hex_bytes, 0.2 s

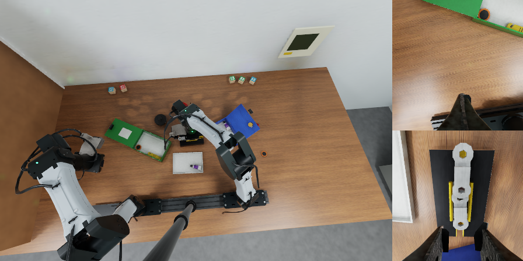R -29 811 274, 0 100 0, -12 0 99, 37. L -399 682 115, 3 98 20, 99 0 -12, 0. Camera 896, -1 94 34, 100 1 0

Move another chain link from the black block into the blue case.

7EE7EA89C800800800A36800800800800800800FFF
